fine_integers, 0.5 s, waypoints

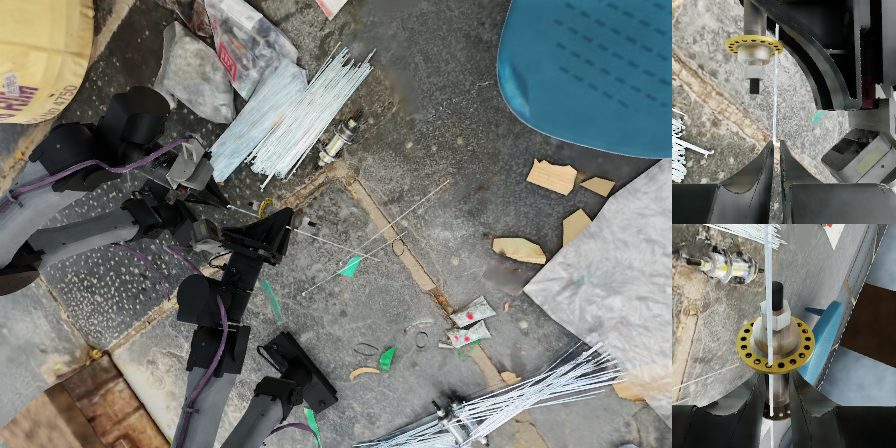R 329 25 173, 70 51 -50, 41 29 86, 16. L 256 114 189, 11 -84 -53, -65 -46 61, 5. Camera 654 -82 758, -41 6 -91, 69 -64 -35
32862,2482,17282,10988,21239,12290,1645,25611,11400,18938,20591,-6959,5279,491

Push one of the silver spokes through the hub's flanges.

30865,6218,17337,11101,21158,12145,0,25657,11375,18961,20571,-6963,5291,0
